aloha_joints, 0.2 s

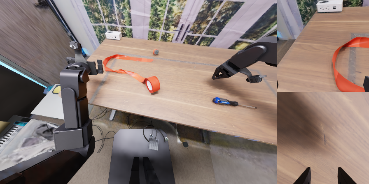R joints -94 74 110 -99 96 -5 -68, 505 -413 72, 11 1 -99, -51 86 -5, 30. L joints 9 -13 5 119 7 -2 -57, 578 277 121, 95 6 -30, 2 -99 -14, 99. Torso joints 80. Base. Camera 217 27 400, 50 -1 -86, -1 -100 0
[0.162, -0.223, 0.086, 2.081, 0.114, -0.035, -0.987, 0.99, -1.639, 1.290, 1.919, -1.731, 1.677, -0.080, -1.183, 0.30, 0.080, 0.000, 0.000, 0.000]

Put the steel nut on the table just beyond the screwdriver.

[0.162, -0.223, 0.086, 2.081, 0.114, -0.035, -0.987, 0.99, -1.619, 1.156, 1.889, -1.600, 1.576, 0.094, -1.157, 0.30, 0.080, 0.000, 0.000, 0.000]
